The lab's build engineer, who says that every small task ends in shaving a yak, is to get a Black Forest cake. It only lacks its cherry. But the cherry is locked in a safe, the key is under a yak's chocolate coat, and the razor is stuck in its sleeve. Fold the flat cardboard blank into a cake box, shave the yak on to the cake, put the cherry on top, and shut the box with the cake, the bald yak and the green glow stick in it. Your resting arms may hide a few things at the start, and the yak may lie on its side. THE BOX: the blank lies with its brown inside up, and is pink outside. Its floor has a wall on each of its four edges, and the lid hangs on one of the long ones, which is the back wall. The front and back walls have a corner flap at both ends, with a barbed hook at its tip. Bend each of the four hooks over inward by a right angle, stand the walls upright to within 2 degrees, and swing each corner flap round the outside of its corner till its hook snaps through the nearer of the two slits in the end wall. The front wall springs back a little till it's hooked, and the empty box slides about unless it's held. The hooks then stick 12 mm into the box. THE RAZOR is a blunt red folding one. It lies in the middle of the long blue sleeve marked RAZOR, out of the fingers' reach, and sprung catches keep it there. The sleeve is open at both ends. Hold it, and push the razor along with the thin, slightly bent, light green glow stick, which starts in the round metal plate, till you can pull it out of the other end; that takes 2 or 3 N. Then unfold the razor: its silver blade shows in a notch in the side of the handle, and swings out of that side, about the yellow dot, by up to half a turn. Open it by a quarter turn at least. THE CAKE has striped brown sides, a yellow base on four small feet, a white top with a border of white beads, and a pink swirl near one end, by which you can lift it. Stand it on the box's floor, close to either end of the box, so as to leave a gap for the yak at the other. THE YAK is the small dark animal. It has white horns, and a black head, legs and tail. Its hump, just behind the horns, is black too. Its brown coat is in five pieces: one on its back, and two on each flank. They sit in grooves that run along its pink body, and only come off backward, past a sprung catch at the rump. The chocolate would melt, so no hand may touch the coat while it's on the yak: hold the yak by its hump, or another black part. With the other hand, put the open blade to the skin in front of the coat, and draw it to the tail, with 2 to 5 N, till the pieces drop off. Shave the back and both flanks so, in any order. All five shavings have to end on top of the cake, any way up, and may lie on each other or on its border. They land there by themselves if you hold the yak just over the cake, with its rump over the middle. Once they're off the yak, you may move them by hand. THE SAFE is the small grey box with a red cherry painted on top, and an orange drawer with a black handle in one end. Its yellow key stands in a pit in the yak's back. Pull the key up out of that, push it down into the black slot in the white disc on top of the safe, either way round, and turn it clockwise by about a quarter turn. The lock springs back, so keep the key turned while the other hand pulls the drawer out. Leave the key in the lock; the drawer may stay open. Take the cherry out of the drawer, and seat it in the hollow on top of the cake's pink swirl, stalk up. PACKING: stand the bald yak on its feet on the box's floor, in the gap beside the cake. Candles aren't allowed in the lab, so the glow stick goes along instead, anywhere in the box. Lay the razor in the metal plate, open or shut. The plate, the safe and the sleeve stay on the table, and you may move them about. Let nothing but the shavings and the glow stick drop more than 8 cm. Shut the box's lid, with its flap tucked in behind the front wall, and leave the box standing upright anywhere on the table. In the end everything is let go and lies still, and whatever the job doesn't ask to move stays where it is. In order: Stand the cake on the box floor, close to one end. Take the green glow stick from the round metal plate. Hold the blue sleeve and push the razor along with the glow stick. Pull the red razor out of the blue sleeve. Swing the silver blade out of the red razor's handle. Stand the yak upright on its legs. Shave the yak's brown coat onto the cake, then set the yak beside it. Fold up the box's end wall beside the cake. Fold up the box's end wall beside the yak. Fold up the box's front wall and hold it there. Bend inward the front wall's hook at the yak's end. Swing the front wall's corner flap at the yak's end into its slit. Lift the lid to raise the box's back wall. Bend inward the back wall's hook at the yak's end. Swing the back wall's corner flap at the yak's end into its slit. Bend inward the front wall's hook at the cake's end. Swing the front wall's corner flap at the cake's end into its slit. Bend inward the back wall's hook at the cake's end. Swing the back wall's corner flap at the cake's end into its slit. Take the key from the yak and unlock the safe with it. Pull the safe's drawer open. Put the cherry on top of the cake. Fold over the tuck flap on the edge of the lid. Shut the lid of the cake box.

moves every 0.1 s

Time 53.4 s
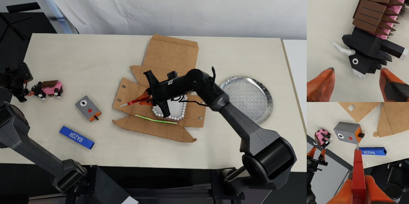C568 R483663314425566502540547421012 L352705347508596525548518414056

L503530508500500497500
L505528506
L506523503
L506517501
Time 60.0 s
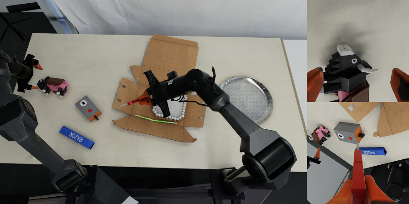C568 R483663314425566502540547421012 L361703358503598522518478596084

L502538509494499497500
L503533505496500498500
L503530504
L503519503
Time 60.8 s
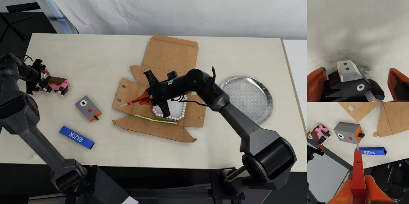C568 R483663314425566502540547421012 L362714360505598518517482597076

L502498499500500499460
L507489491499500499460
L511479483
L513474479
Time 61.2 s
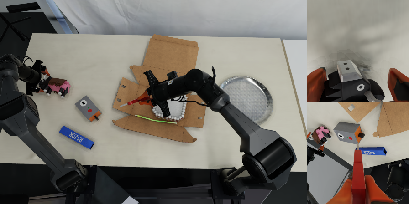C568 R483663314425566502540547421012 L364712357505598517517482597076

L512471480499501499490
L507480490500501499490
L503490497501500500490
L501495499
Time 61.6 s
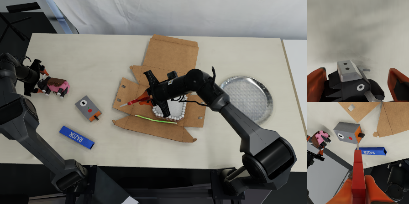C568 R483663314425566502540547421012 L365708355505598517517482597076

L502495498
L501494499
L501494500
L501494500
L501493500
L500493500
L500493500
L501493500
L501493500
L501493500
L500493500
L500493500
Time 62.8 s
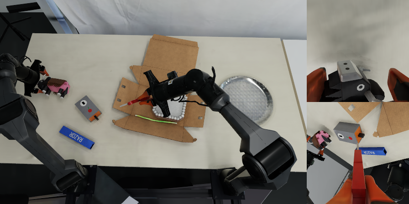C568 R483663314425566502540547421012 L365707355505598517517482597076

L501495500
L501496500
L501496500
L501496500
L500496500
L500496500
L501498500
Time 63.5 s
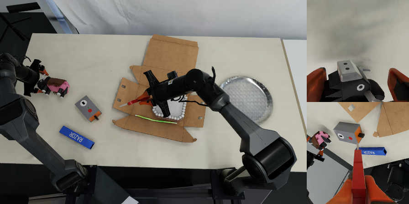C568 R483663314425566502540547421012 L365707355505598518517482597076

hold
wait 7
L503497494502516500490
L506494488503532501490
L507494484503545503490
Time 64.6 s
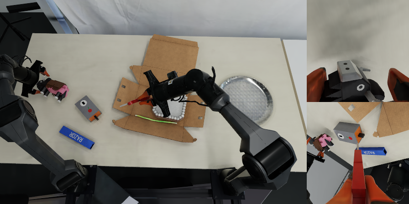C568 R483663314425566502540547421012 L366705353508598519537479591076

L508495483503549504490
L506497485504549507490
L503498488505548510490
L502500485503549510490
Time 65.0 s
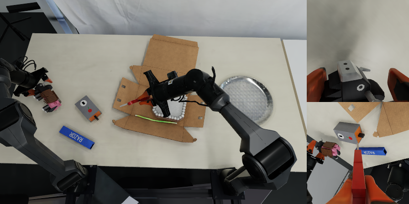C568 R483663314425566502540547421012 L368704348512598519580480556076

L502501482500550511490
L504502481498550510490
L506502480497551510490
L505503484497550511490
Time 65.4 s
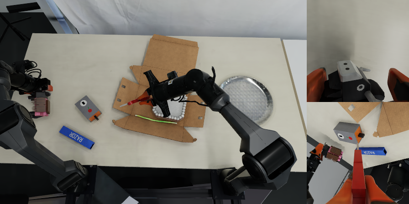C568 R483663314425566502540547421012 L369704343510598515599489505076

L504503487498550513490
L505504486496550512490
L505505484493550511490
L503505485493549511490
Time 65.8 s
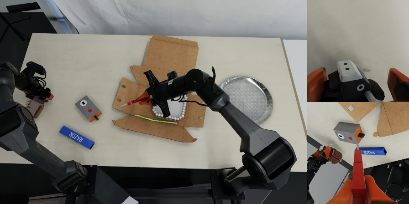C568 R483663314425566502540547421012 L371705339505600508588499452076

L502506486493549511490
L503507482491548509490
L505507480488548506490
L504507481487549506490
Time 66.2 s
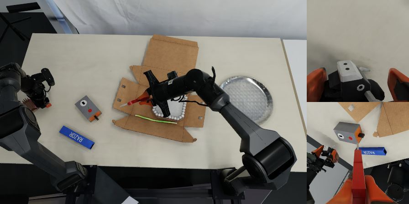C568 R483663314425566502540547421012 L372706334499600499551500414076

L503506483488549506490
L502511485488545504490
L501516489489540502490
L499521493492526501490
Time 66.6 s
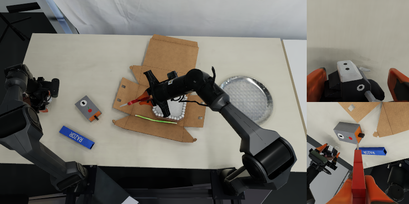C568 R483663314425566502540547421012 L373709330493599491506492401076

L498526496494514500490
L498521497495505500490
L499513498497502500490
L499505498497501500519
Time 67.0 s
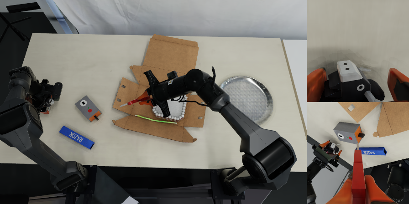C568 R483663314425566502540547421012 L373713330493599490500490401077

L499502498498501500519
L499502498498500500515
L499502498
L501479501502500503500
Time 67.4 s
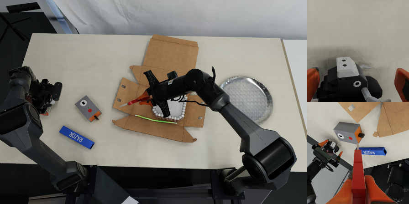C568 R483663314425566502540547421012 L373713330493599491500491400094

L502456504505500505500
L508447516512497504500
L513451527518495502500
L523469534522491497500
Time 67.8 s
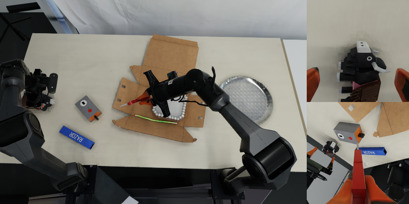C568 R483663314425566502540547421012 L375696336488599507503507400094

L531484540524488493500
L534488544526485489500
L535487545527483487500
L534482543527481485500
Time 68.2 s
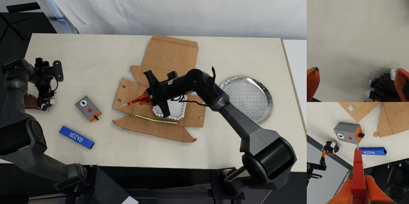C568 R483663314425566502540547421012 L386690350496594535521535409094

L533479541527480484500
L530478536526479482500
L528477533525478481500
L524478527524476479500
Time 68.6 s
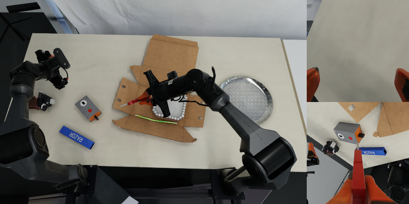C568 R483663314425566502540547421012 L396682361501580560549552430094

L521478523523474477500
L514482516521471476500
L509484511520470475500
L502491504517470476500
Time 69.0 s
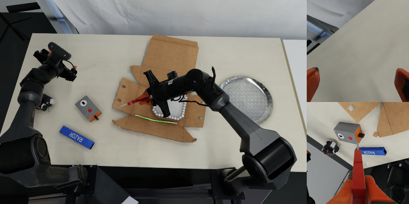C568 R483663314425566502540547421012 L401675366497563577580548464094

L498496499514471478500
L493505487516465472500
L490511478520459466500
L488514476519462469500
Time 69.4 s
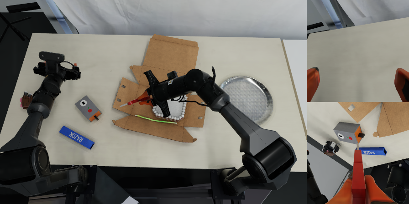C568 R483663314425566502540547421012 L399677360482552583597522507094

L489513479517468472500
L485519473514469476500
L482528465512467478500
L476542454507465482500
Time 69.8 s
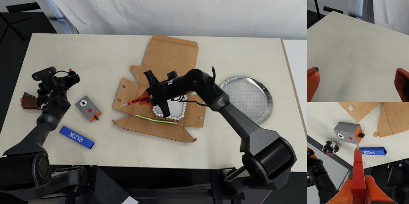C568 R483663314425566502540547421012 L395684350464548580590493544094

L473551448503465485500
L472551443499468490500
L474551441496470494500
L478543448494476497500
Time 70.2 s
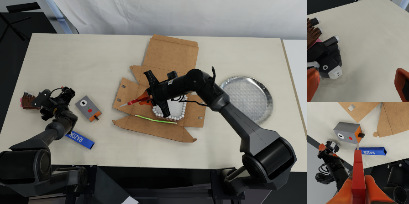C568 R483663314425566502540547421012 L386699331444553563566484573094

L482537455493480499500
L490521476496489500500
L497509493498496500500
L500503501
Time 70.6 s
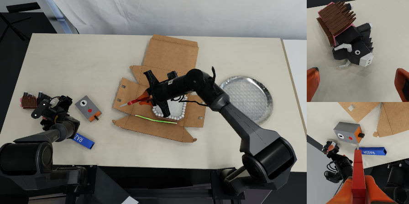C568 R483663314425566502540547421012 L382704323437556554556485581094

L501503501
L501503502
L501503502
L501503502
L501503502
L501503502
L501503502
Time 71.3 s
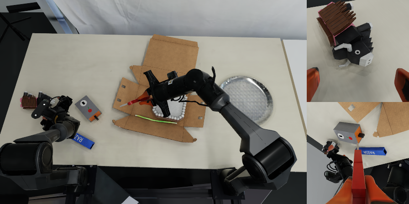C568 R483663314425566502540547421012 L382704323437556554556485581094

L500503501
L500502501
hold
hold
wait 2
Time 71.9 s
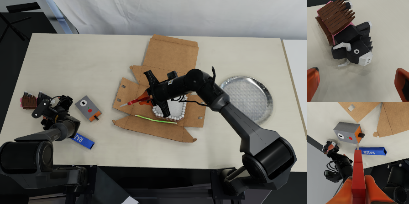C568 R483663314425566502540547421012 L382705324437556554556485581094

hold
hold
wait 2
L488509507497501500500
L477517514495501500500
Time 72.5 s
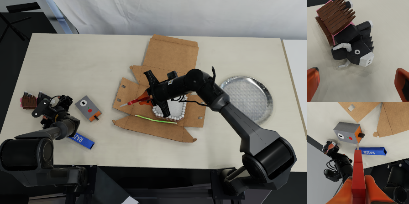C568 R483663314425566502540547421012 L380707325436557552556488582094

L473518517496501501500
L477515517499501501500
L481511514
L481509513502501502500
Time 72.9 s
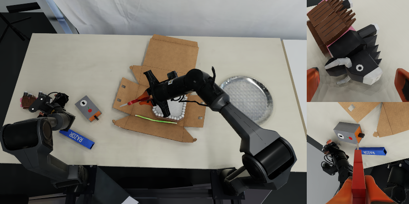C568 R483663314425566502540547421012 L373712330436558551557491582094

L487505508
L493501504501500501500
L498499501501500500460
L499500499500500499460
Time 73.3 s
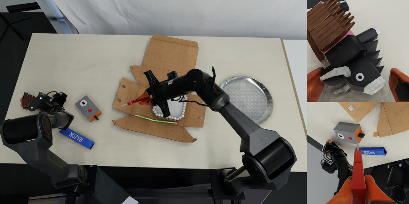C568 R483663314425566502540547421012 L371713332436557552558492581074

L500500498500499499460
L500500497500499499460
L500488498501499498460
L500475499501499497460
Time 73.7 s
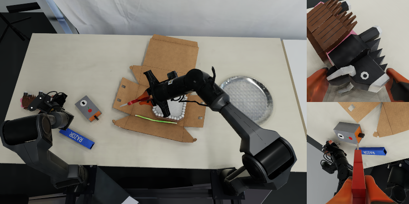C568 R483663314425566502540547421012 L372712331437558551558491581069

L501470500
L498469501
L497480499501500501490
L497490498
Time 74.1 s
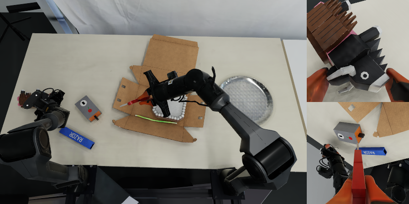C568 R483663314425566502540547421012 L372706331437559551557491581069

L497494499
L497494499
L498494499
L498494499
L498494500
L498494500
L498494500
L498494500
L498494500
L498495500
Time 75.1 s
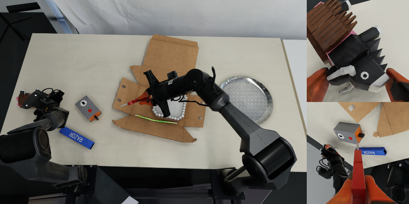C568 R483663314425566502540547421012 L372706331437559551557491581069

L499496500
L500498499
hold
hold
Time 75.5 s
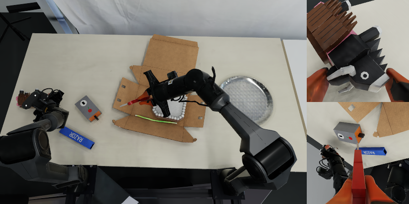C568 R483663314425566502540547421012 L372705331437559551557491581069

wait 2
L509476520507507502490
L518453541515514502490
L525440552518519502490
L530437555518522502490
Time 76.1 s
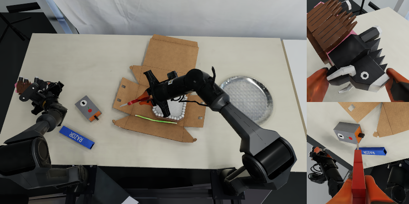C568 R483663314425566502540547421012 L376692342444549567568480571069

L535441550515524503490
L539443547512525504490
L544445545507527507490
L547445543504529510490
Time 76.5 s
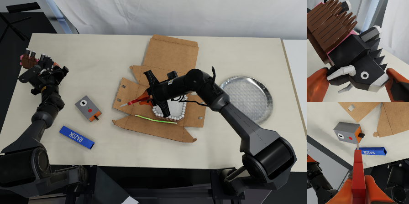C568 R483663314425566502540547421012 L388674357464537586585476546069

L544457536496528515490
L540469530491526519490
L542499523478530525490
L546523518467535529490
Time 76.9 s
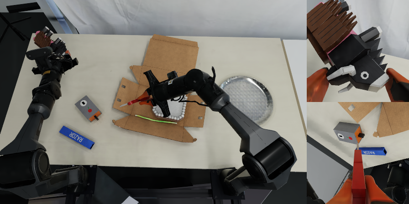C568 R483663314425566502540547421012 L402666366485544589599500517069

L536535509468530526490
L525537501473523521490
L510539492476515516490
L501543487475511517490
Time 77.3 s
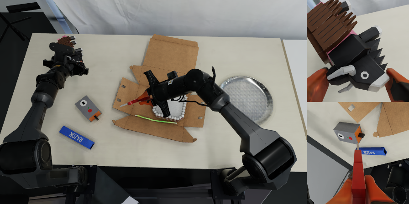C568 R483663314425566502540547421012 L409679365492568573595526486069

L488545482473507519490
L478545478473503521490
L468539477474500524490
L463534477476498525490
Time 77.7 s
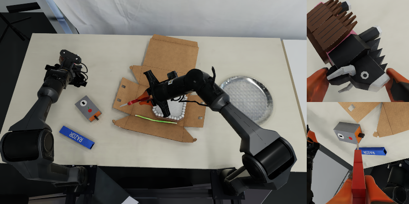C568 R483663314425566502540547421012 L401693357476583551585543471069

L459528478478497527490
L457524478479496529490
L456518482481497530490
L456513484483497532490
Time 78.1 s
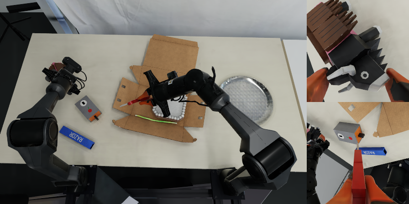C568 R483663314425566502540547421012 L387700351449579533569561460069

L458508490486499533490
L460504495488500535490
L465502503490502536490
L469502511492504536490
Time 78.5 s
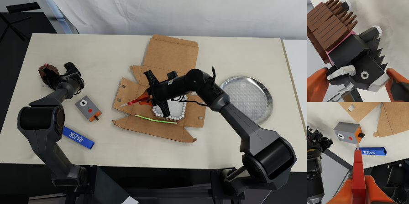C568 R483663314425566502540547421012 L375703351424559528541576450069

L479511508494504527490
L487519503496502517490
L493512499499499509490
L496504497500498506490
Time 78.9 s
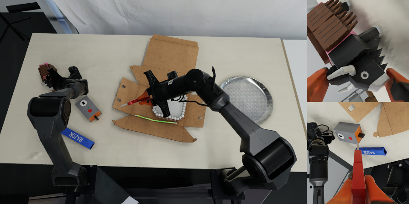C568 R483663314425566502540547421012 L372708354417547530526580445069

L497500497500497504524
L498500496500497503524
L516488487500496501519
L534477478499496500500
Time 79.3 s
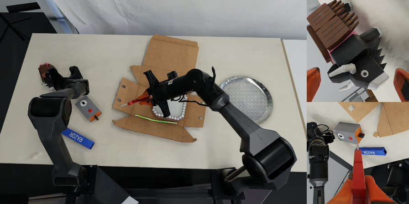C568 R483663314425566502540547421012 L375706354417547531526580446091

L537480472501493488500
L529490470502491476500
L522500474503490469500
L522506479504492467500
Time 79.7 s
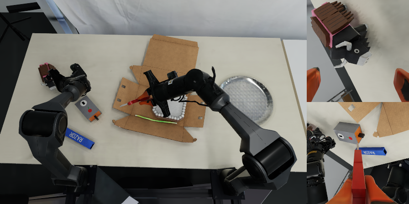C568 R483663314425566502540547421012 L385700347430565529549573453091

L525506488506495467500
L529503495509497467500
L531498503512498468460
L532493508515499469460
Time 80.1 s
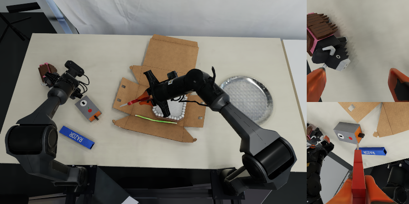C568 R483663314425566502540547421012 L394699347456582536574556463068

L530486514519499471475
L527481517521498472494
L519476518524496474500
L513472519526494475500
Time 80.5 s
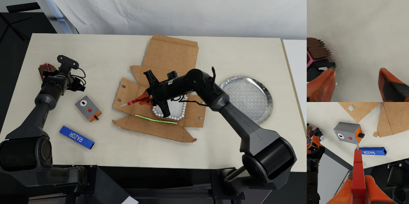C568 R483663314425566502540547421012 L402691353481580557589538476053

L496474514527487479500
L481476509526481482500
L460493492527471481500
L445508479527464480500
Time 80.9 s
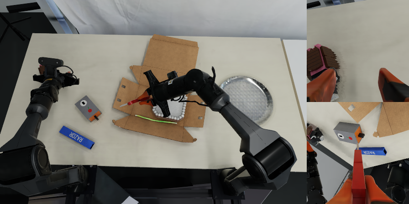C568 R483663314425566502540547421012 L394685354480563575597522507053

L450531470518465480500
L460545468509470482500
L472549471502477486500
L479550472498481489500
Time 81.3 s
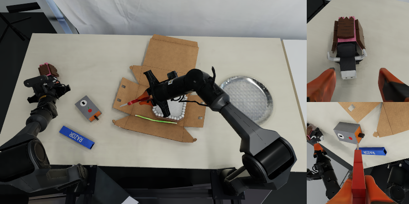C568 R483663314425566502540547421012 L381696344467559574592504539053

L488531483498489493500
L495513493498495496500
L499505499499498498500
L500505500
